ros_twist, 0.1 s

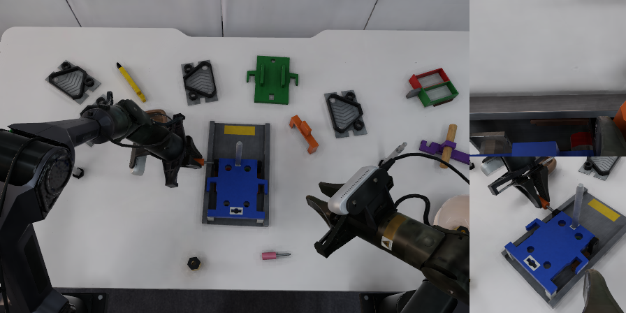R 180 -143 250, 56 58 -59, 68 -73 -5, 26. L 325 88 49, -3 -51 -86, 100 -5 -1, 16. Camera -1 1 858, 38 0 -92, -1 -100 0

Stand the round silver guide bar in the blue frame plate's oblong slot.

right_twist: {linear: {x: 0.000, y: 0.000, z: 0.000}, angular: {x: 0.00, y: 0.00, z: 0.00}}
right_gripper: {position: 0.026}
left_twist: {linear: {x: -0.002, y: -0.025, z: 0.002}, angular: {x: 0.00, y: 0.00, z: 0.00}}
left_gripper: {position: 0.012}
